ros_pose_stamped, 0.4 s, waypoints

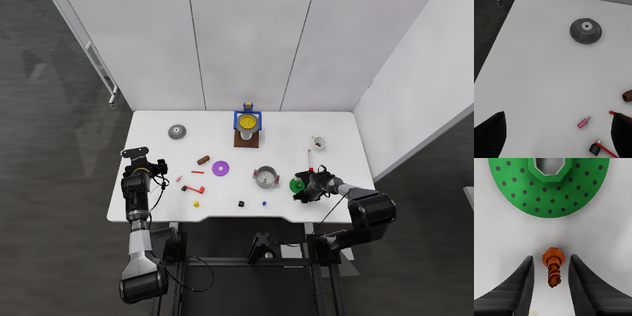R 194 -255 30, 0 0 -100, 22 -97 0, 27. L 237 370 247, 64 18 -74, 26 -97 -1, 84. Camera -151 46 1043, 47 0 -88, 2 -100 1
right_pose: {position: {x: 0.1943, y: -0.2553, z: 0.0296}, orientation: {x: -0.994, y: -0.112, z: 0.002, w: 0.001}}
right_gripper: {position: 0.0273}
left_pose: {position: {x: 0.2374, y: 0.3697, z: 0.2472}, orientation: {x: -0.926, y: -0.119, z: -0.355, w: 0.051}}
left_gripper: {position: 0.0840}

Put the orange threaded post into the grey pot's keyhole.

right_pose: {position: {x: 0.1946, y: -0.2551, z: 0.0287}, orientation: {x: -0.994, y: -0.112, z: 0.002, w: 0.001}}
right_gripper: {position: 0.0000}
left_pose: {position: {x: 0.2372, y: 0.3695, z: 0.2470}, orientation: {x: -0.926, y: -0.119, z: -0.354, w: 0.051}}
left_gripper: {position: 0.0844}
